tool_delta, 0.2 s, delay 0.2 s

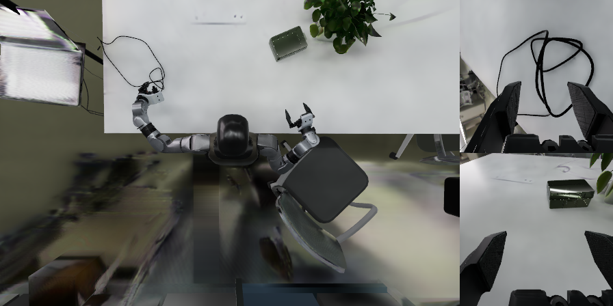R 302 1167 168, -35 29 89, 94 3 35, 82. L -384 1234 277, 5 71 71, 15 69 -71, 49. Camera 1333, 0 100 -3, 100 0 0

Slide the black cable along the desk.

L501496499501500501499
